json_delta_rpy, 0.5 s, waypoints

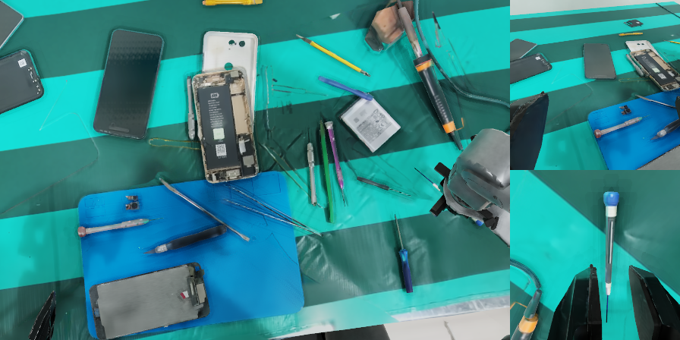R 209 -261 39, -4 -18 -98, -65 75 -11, 19. L 166 272 180, 88 -40 -24, -40 -92 7, 80. Camera 148 17 859, 16 -2 -99, -14 -99 0

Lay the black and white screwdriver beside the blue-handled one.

{"right": {"position": {"x": -2.4, "y": -4.3, "z": -24.0}, "rotation": {"roll": 0.2, "pitch": 0.2, "yaw": 0.2}, "grip": 0.25}, "left": {"position": {"x": 0.0, "y": -0.1, "z": 0.1}}}
